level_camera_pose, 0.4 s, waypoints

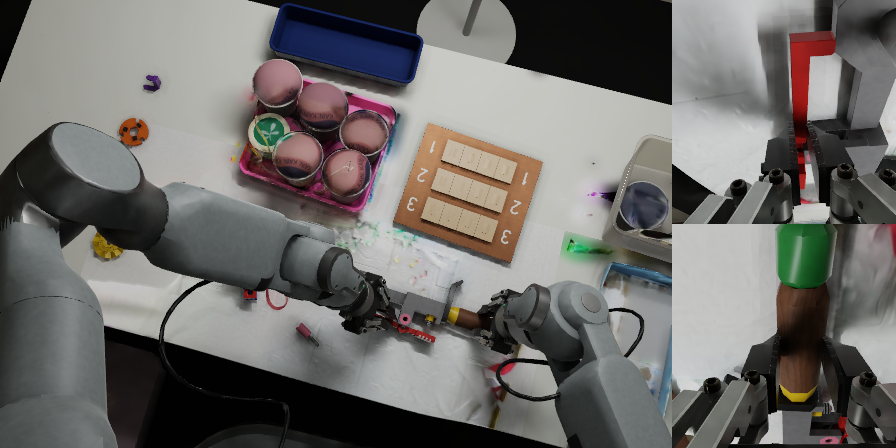R 223 1298 138, -24 97 8, -31 1 -95, 28. L 88 1300 139, 46 87 -19, 37 0 93, 8. Camera 1317, 0 97 22, 100 0 0
R556825285476597508469501405028 L522825285546587481537500593008

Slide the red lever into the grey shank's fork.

R555824284476597508469500405000 L522825288545587483537499593000
